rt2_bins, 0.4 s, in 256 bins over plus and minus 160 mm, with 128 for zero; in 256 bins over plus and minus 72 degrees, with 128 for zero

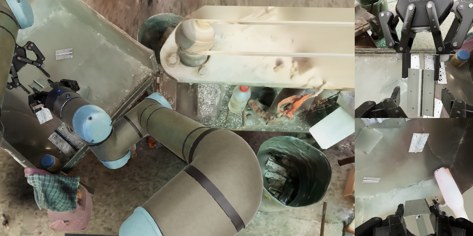R 465 402 192, 53 68 -50, -66 70 26, 44. L 487 431 180, -31 -40 -86, -79 61 0, 67. Camera 80 -1 990, 36 2 -93, 3 -100 -1

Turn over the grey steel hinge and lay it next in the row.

0 128 128 127 122 121 134 184 128 128 128 128 128 128 60
